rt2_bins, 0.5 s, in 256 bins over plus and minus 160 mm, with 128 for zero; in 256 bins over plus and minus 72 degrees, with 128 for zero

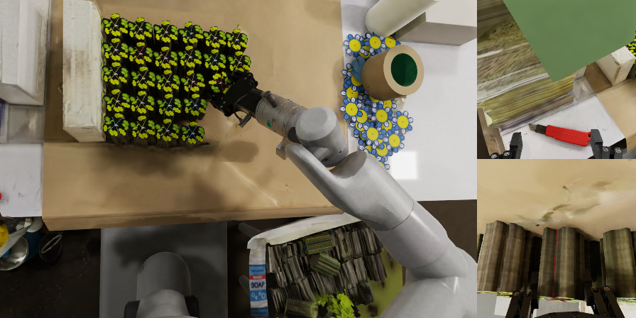R 485 -120 60, 50 45 -74, -74 67 -9, 41. L 259 414 284, 74 -34 -58, -41 -91 2, 71. Camera 293 -13 699, 7 -21 -98, -3 -98 21

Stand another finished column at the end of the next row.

0 128 127 127 127 128 128 51 128 128 128 128 128 128 0
